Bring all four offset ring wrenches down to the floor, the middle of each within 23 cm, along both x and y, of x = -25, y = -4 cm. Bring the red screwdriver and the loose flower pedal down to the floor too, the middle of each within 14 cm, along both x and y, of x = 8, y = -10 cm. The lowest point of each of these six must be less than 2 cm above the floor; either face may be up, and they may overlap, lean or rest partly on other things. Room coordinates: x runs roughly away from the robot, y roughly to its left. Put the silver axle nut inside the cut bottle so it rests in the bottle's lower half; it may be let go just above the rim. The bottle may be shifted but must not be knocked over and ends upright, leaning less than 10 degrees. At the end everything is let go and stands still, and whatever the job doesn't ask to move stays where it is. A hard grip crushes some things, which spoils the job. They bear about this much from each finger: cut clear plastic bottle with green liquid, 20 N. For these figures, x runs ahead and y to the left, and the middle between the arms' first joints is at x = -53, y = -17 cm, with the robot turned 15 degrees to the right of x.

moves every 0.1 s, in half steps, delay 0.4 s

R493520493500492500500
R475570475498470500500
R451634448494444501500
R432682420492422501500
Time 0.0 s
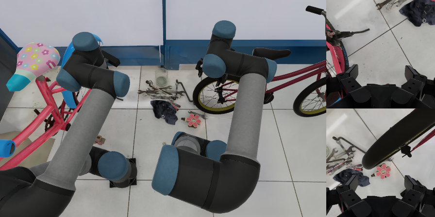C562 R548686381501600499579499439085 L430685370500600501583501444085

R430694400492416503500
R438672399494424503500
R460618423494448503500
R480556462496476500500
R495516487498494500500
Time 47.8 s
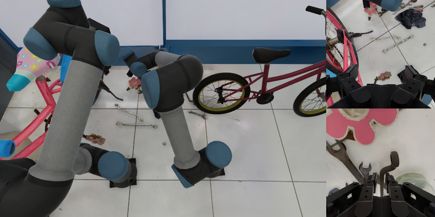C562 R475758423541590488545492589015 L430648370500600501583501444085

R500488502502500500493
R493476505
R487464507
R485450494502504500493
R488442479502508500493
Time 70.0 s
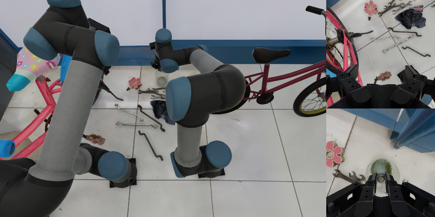C562 R490726433494598516594500535015 L430648370500600501583501444085

R500512500
R500524500
R500530500
R500528500
R500518498500500500515
R500512498500500500515
R500504498500500500515
R500502500500500500506
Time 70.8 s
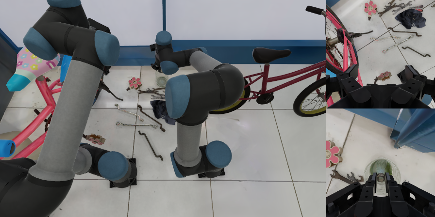C562 R491730433494598516594500535015 L430648370500600501583501444085

R500490498
R502480496
R508464483498494498500
R513456469496488498500
R519452458496482496487
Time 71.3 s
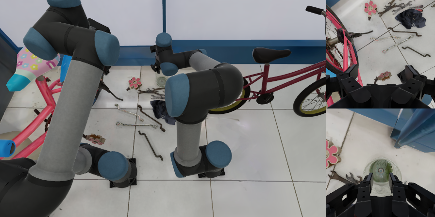C562 R491732433494598516594500535030 L430648370500600501583501444085

R523456452494482497487
R515470469498488498489
R507484487
R500496500
R498496498
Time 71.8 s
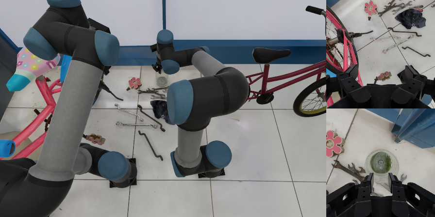C562 R494724426495599513590499544017 L430648370500600501583501444085

R498496498
R498496498
hold
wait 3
R507506489498498500500
R524524460496492498500
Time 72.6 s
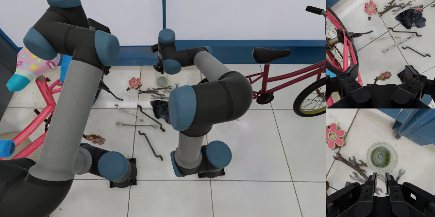C562 R495722424495599512589499545017 L430648370500600501583501444085

R549548419493482493500
R569568383491472491500
R578578358491466491500
R575582347489464493500
R564578352488468495500
R552566375490474497500
R533542417494484497500
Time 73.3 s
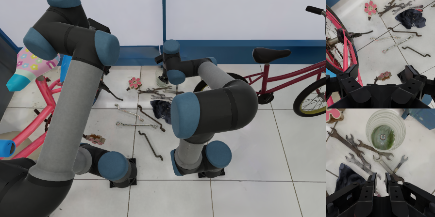C562 R505733405498600506581498559017 L430648370500600501583501444085

R516518464498492498500
R505504494
hold
hold
hold
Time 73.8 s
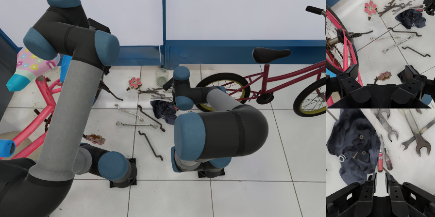C562 R515745380500600500569500572017 L430648370500600501583501444085

R502512500
R500524498
R500530498
R500532498
R500534498
R500526498
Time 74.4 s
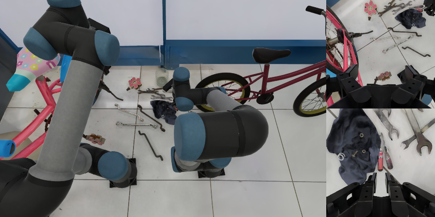C562 R515747381500600500569500572017 L430648370500600501583501444085

R500524498
R500526500
R500528498
R500524500
R500516498
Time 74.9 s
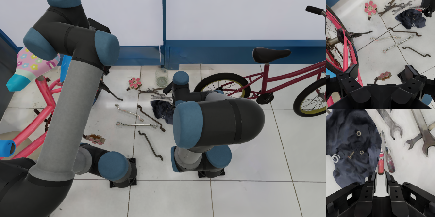C562 R515753380500600500569500572017 L430648370500600501583501444085

R500516498
R500512498
R500514498
R500508498
R500506498
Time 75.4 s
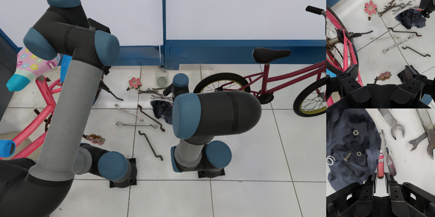C562 R515757380500600500569500572017 L430648370500600501583501444085

hold
hold
hold
hold
R500498500500500500483
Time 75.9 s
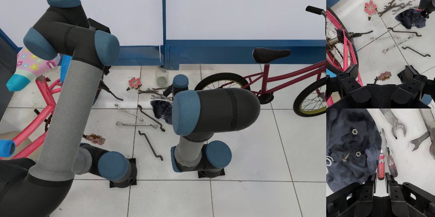C562 R515759380500600500569500572017 L430648370500600501583501444085

R500496500500500500483
R500494500500500500485
R500494500500500500486
R500492502500500500486
R500492504500500500486
R500480504
R500468504
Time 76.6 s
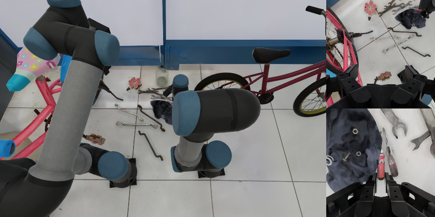C562 R515759380500600500569500572014 L430648370500600501583501444085

R490454515
R481448526
R467448541
R463452544
R472470533
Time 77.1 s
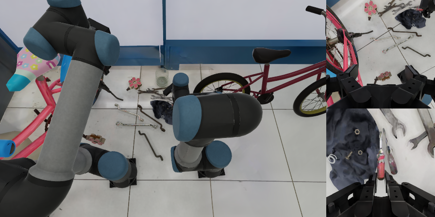C562 R515754380500600499569501572014 L430648370500600501583501444085

R488486515
hold
hold
R487496511502498500490
R450494533500490500490
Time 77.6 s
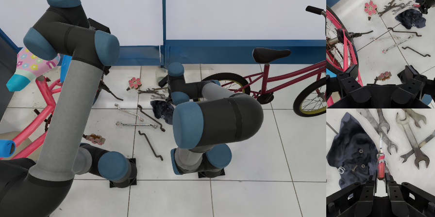C562 R509746387500600499569500572014 L430648370500600501583501444085

R397494561500480500490
R343498578500470500490
R301506573500466500490
R277518556500464500490
R279526533500468500490
R310530510500472500490
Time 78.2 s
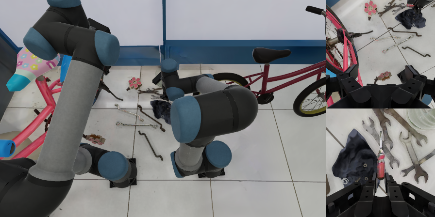C562 R494745396500600500561500579014 L430648370500600501583501444085

R374524496500482500490
R442514496500492500490
R486504498
hold
hold
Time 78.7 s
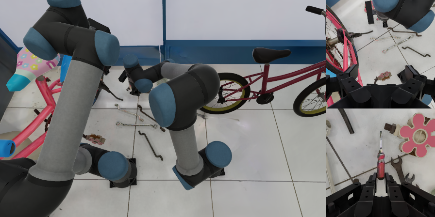C562 R449750403500600500540500591014 L430648370500600501583501444085

hold
R500512500
R500524500
R500534500
R500534498
R500530498
R500526498
R500518498498500500516
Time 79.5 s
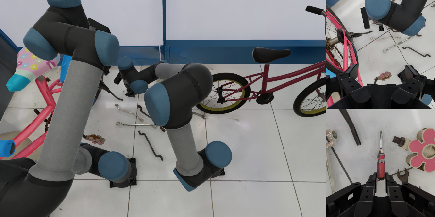C562 R448753403500600500540500592014 L430648370500600501583501444085

R502512498498500500516
R502506498498500500516
R502504500500500500507
R502492500
R502478500
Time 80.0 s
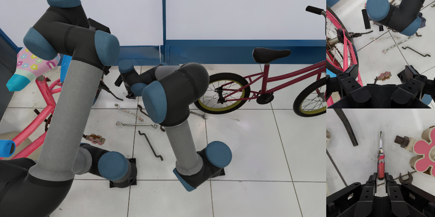C562 R447758403500600500540500592023 L430648370500600501583501444085

R502460500
R500448500
R500434502
R500428502
R500422502500500500520
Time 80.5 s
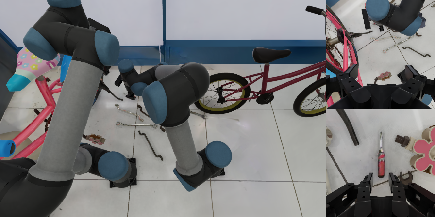C562 R448755403500600500540500592030 L430648370500600501583501444085

R500420502502500500520
R500446502502500502518
R500474502502500502506
R500494502
R500494502
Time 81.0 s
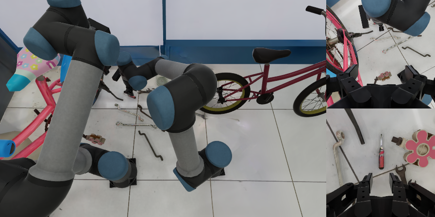C562 R448740403501600499540501592044 L430648370500600501583501444085

R502496502
R502496502
R500496502
hold
hold
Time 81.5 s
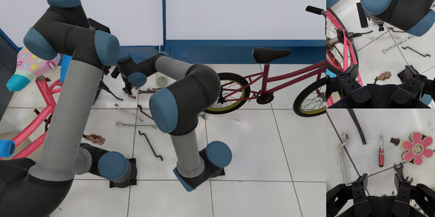C562 R448738403500600500540500592050 L430648370500600501583501444085

hold
hold
hold
hold
hold
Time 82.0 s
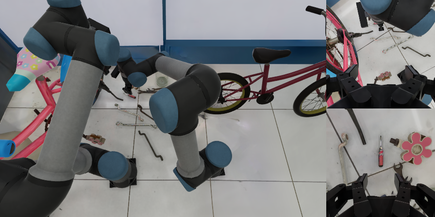C562 R448737403500600500540500592050 L430648370500600501583501444085

hold
hold
hold
hold
hold
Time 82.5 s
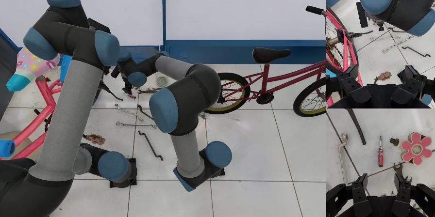C562 R448737403500600500540500592050 L430648370500600501583501444085

done
